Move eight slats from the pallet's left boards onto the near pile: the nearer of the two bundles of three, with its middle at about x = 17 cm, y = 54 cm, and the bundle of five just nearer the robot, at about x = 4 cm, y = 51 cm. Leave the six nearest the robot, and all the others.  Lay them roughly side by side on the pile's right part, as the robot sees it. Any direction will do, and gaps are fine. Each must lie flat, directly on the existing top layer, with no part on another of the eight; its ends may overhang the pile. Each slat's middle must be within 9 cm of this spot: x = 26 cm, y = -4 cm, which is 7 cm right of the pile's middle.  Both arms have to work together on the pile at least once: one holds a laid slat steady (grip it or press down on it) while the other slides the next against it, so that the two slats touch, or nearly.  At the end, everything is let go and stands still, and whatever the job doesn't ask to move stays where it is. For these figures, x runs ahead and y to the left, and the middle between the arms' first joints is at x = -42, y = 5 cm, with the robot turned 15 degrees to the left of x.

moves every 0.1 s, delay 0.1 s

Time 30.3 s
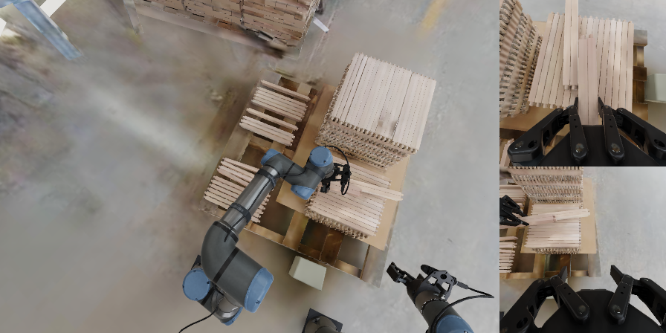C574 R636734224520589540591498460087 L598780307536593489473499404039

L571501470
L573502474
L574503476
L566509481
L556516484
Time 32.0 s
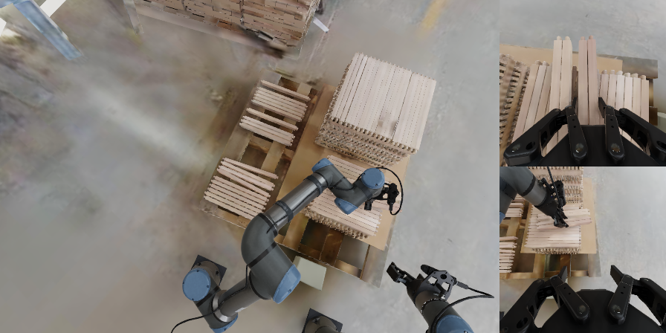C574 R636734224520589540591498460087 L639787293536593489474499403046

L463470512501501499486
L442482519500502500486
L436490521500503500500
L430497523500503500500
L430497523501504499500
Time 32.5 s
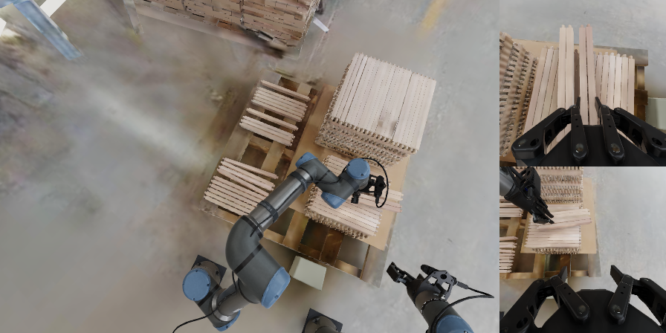C574 R636734224520589540591498460087 L619780299535593488471499404032

L430497523500503499500
L431497523500503500500
L431499523500503500500
L431501523500503500500
L430504524500503499500
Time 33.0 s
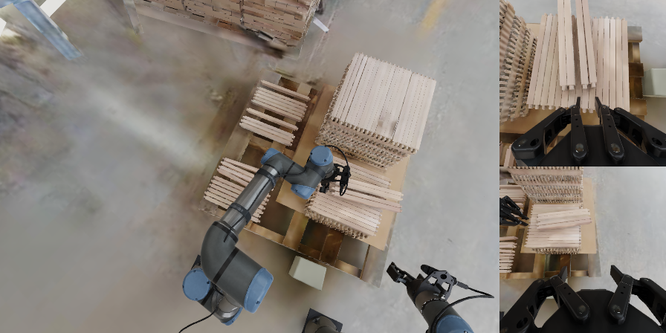C574 R636734224520589540591498460087 L584780311535593487466499406032

L431505524
L432508524501502500500
L433510524501502500500
L433515525
L434518526
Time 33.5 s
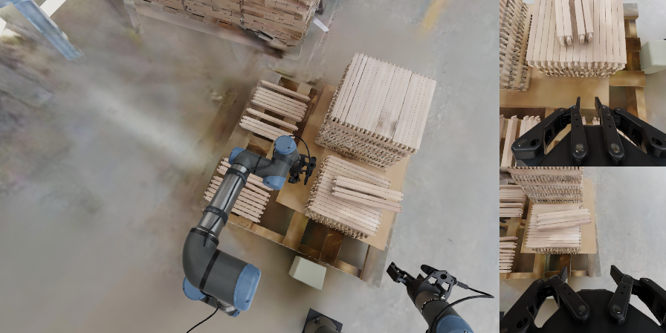C574 R636734224520589540591498460087 L553785322535593486463500407032

L436522526
L437524526500501500500
L437526526
L438529526
L438530526
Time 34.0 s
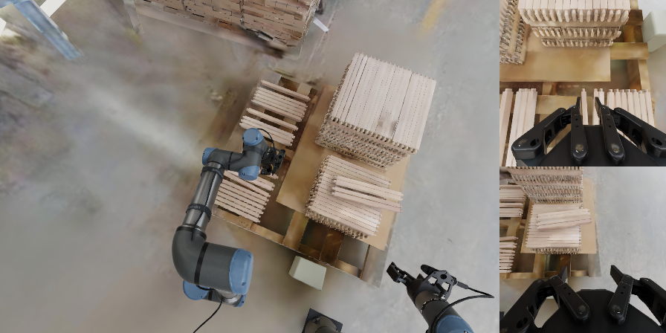C574 R636734224520589540591498460087 L524796334535593485462500408032

L439531526
L450537521
L462544517
L481541508
L491534503
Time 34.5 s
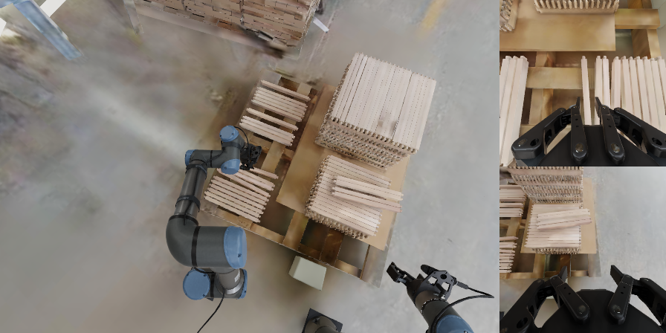C574 R636734224520589540591498460087 L503813343535593485462500408032

L499518499
L499508500
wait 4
L499505501
L498510501
L498516501
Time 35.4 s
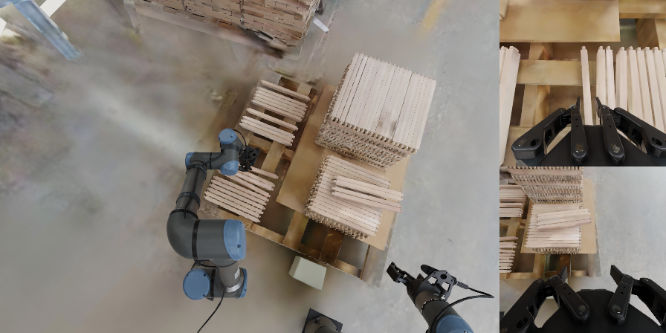C574 R636734224520589540591498460087 L503819343535593485462500408032

L499519499
L500522500
L501524501
L501516502500500500468
L501507501500500500468
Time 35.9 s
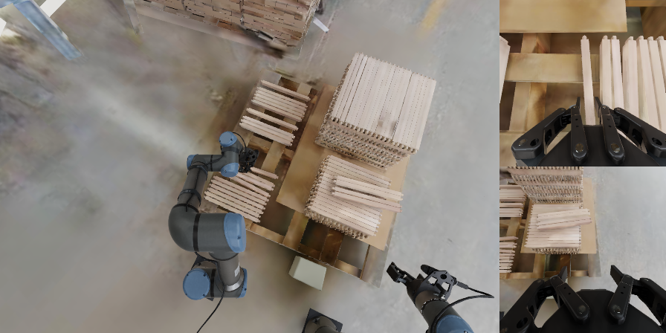C574 R636734224520589540591498460087 L502828344535593485462500408031

L501500500500500500469
L501500500500500500480
L501500500500500500480
L501500500500500500480
L501488500
L500476500
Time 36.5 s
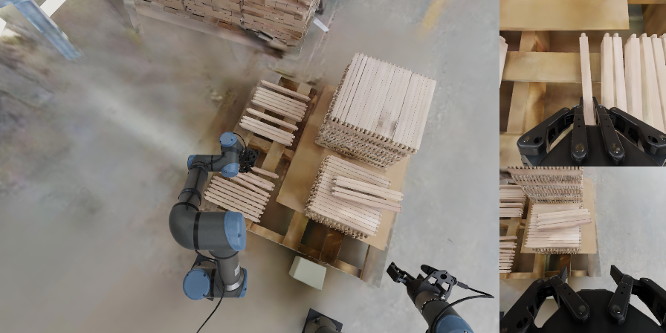C574 R636734224520589540591498460087 L503828344535593485462500408020

L507455496
L513444492500499500490
L524436485500498500490
L530437482500497500490
L537438478500497500490
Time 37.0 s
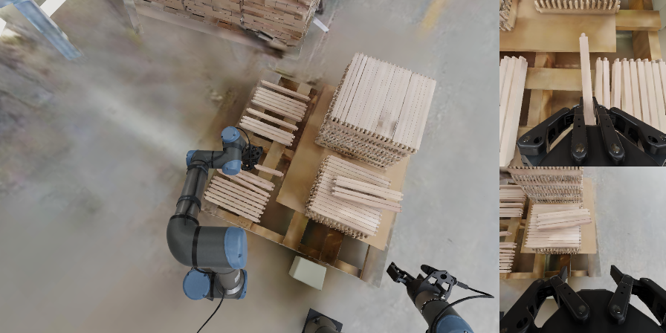C574 R636734224520589540591498460087 L510804339535593486464499407020

L539440477501497500490
L545449473
L550457470501498500490
L557470467
L560477466
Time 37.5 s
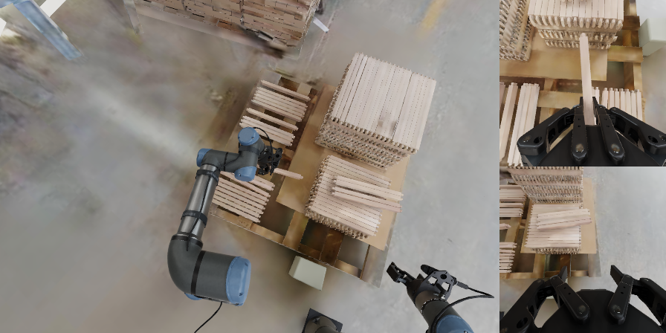C574 R636734224520589540591498460087 L531782327535593487467499405020

L564488465500499499490
L564493465
L564498464
L564500464
R505505510500497503460 L564500465
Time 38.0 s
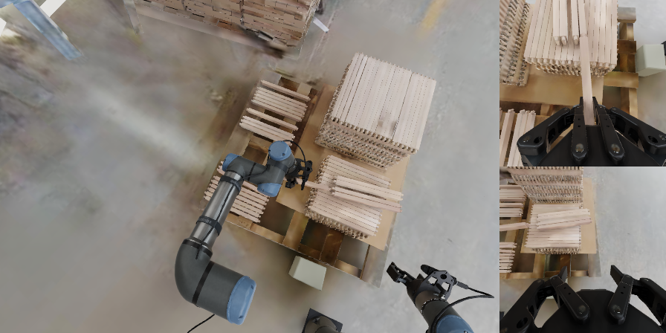C574 R636734224520589540591498460087 L560779311536593488468500405020

R509511519500494505460 L564500465
R517520536501489510460 L563500464
R521524546502485512460 L563500465
R527529555502482515460 L564500466
R527530557501482515460 L565500467
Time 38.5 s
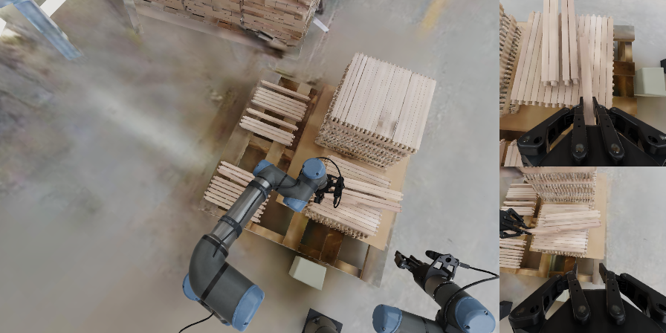C574 R643743240499590543596512477038 L589779295536593488468500405020

R528532559501482515462 L567501470
R527531559502482515477 L567502472
R528531558502481515492 L569503476
R528531558501481516500 L569503478
R524534556501482515500 L560511483
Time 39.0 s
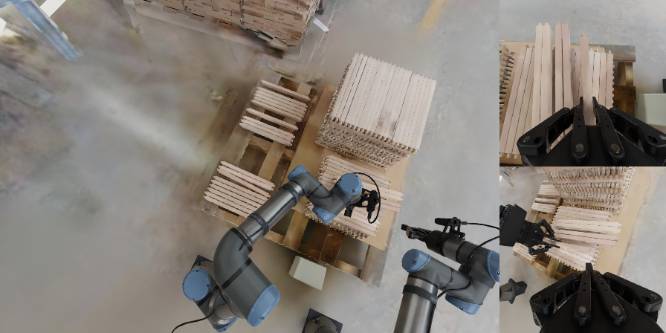C574 R656757267465585539593536506000 L621780283536593488468500405020

R520536555501484514500 L549518486
R506540544501489509500 L527523493
R495543535501493506500 L513522497
R486538521500497502500 L501515500500499500514
R487531515 L500508500500499500507
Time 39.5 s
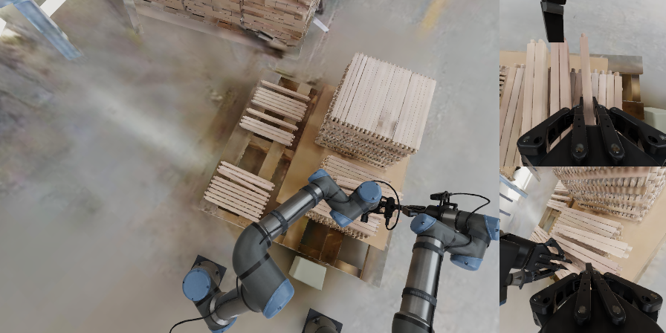C574 R658774286447578533585549521000 L634789279536593488468500405020

R492516507 L500501499500500500507
R497507502
hold
hold
hold
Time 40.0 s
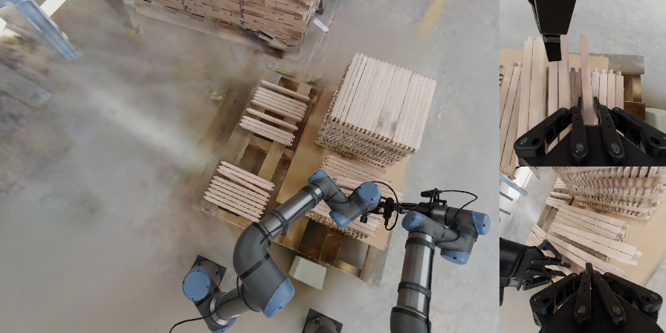C574 R656778288447578533585549521000 L634789279536593488468500405027

hold
R495505500 L499494500507497493500
R490509500 L497488500514495485500
R485511502 L496484498521497478500
R484509504 L497483497523501477500
R486507504 L500489500520503482537
R490505503 L502491505515503486537
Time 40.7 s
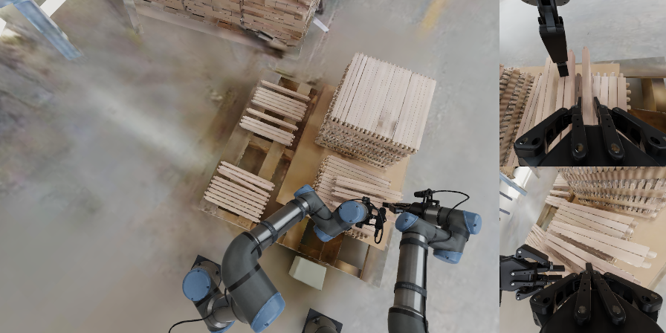C574 R650783289447578532585549521000 L633784278561578513475535410027

R495504501 L505499510507502493536
R497504501 L505506512502501497524
R498503500 L504512510500500500513
R498504499 L502512507
R498504499 L500509503
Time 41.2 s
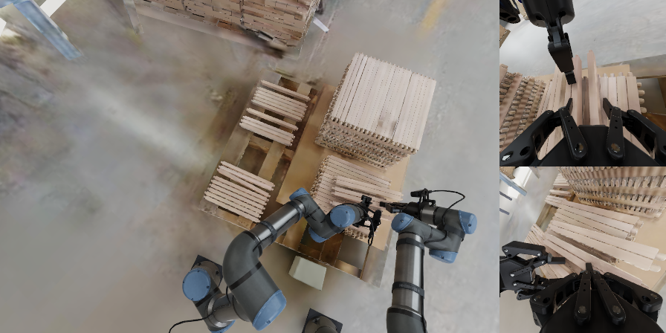C574 R649784289447578533585548521000 L635786282566573517476542413064

R498503499 L499505502
R498503499 L499501501
R498503499
R498503499
R498503499
R498503499
R498503499
R498503499
R498503499
R498503499
R498503499
R498503499
R498503499 L501501505
R498504499 L502500510
R498504499 L504500514
R498504499 L504499514
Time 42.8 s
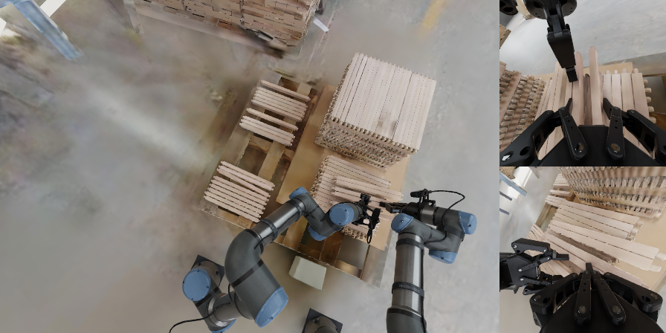C574 R649784289447578533585548521000 L635787285566573517476542413064

R498503499 L505500514
R498503499 L504500513
R498503499 L504500510
R498504499 L503500508
R498504499 L502500505
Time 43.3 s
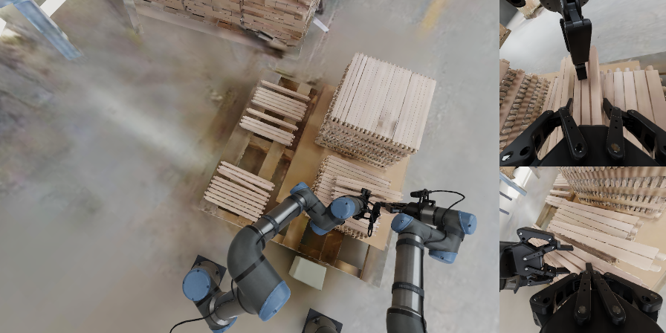C574 R649784289447578533585548521000 L637787291566573517476542413064

R498504499 L501500502
R498503499
R498503499
R498504499
R498504499
R498504499
R498503499
R498503499
R498504499
R498504499
R498503499
R498504499
R500492498 L499488498
R502480497 L498477495
R501464483499504497540 L481468499498501503524
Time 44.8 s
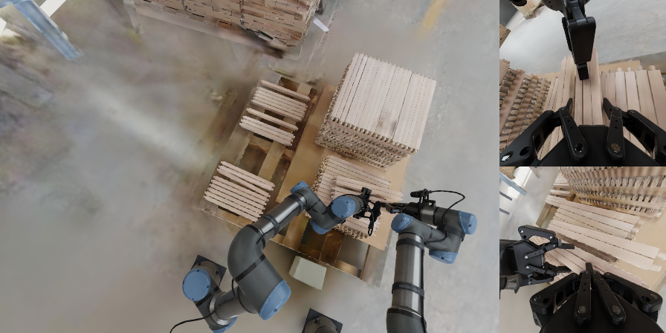C574 R649781288447578532585549521000 L637784291566573517476542413064

R499455472500508493540 L464469503496502505524
R492455454500514489540 L442480511494502507523
R488459447500516487540 L434492513493503508511
R485462441499517486540 L428499516492503509500
R485462442499517486540 L428498516492503509500
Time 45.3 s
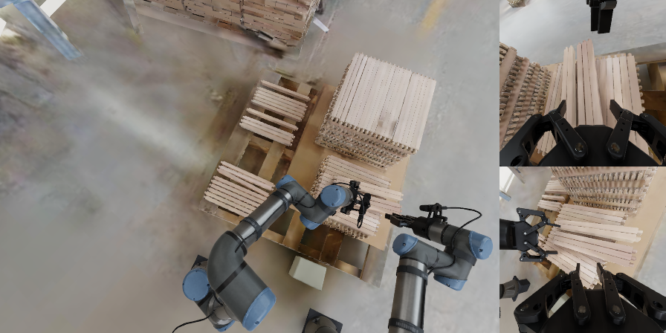C574 R646763269468586540594534503048 L613777295558581508468531410087

R485462442499517486539 L427498516492503509500
R485461442499517485527 L428499516492503509500
R485461441499517485515 L428501516492503509500
R485461441499517486500 L429502516492503508500
R486464444499516487500 L429505517493503508500
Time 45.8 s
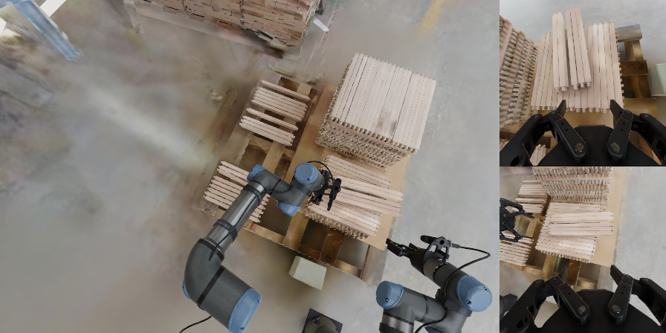C574 R640745242500590543596512476087 L579778303545589494461514409087

R487466448499515488500 L429507517494503507500
R490475461499512490500 L430512518495502506500
R493481471499509493500 L430515519496502505500
R497491486499504496500 L432520520497501504500
R499495494 L433522519497501503500
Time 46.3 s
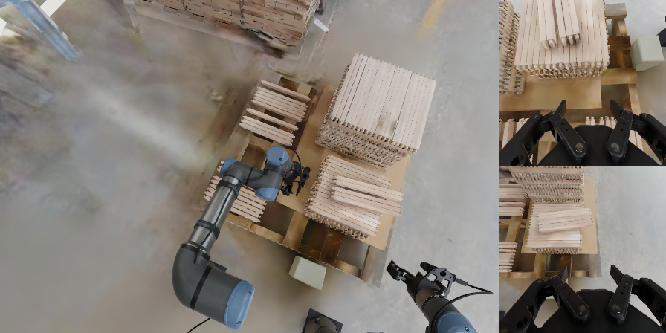C574 R636734224520590539591497459087 L547784312536592486458502409087

L435526519498501502500
L436528520
L438532521
L438534521
L439536521
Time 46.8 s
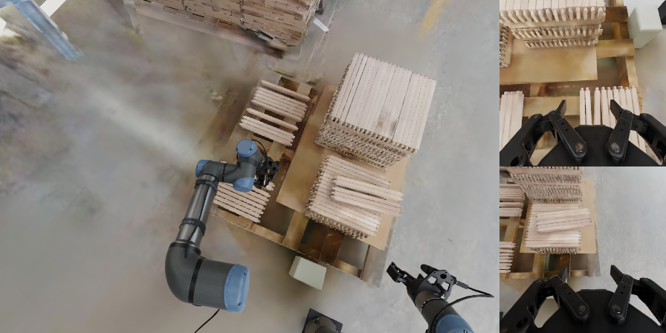C574 R636734224520590540591497460087 L520795320534593484457500410087

L439535521
L450541517
L461546513
L481543506
L492535502
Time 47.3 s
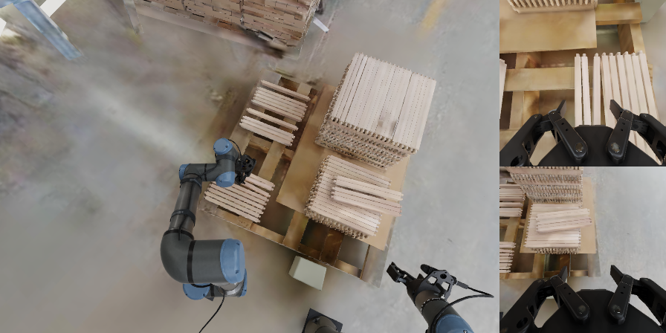C574 R636734224520589540591497460087 L496816329534593484457500410087

L501518499
L501508499
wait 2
L501505500
L500511501
L500517501
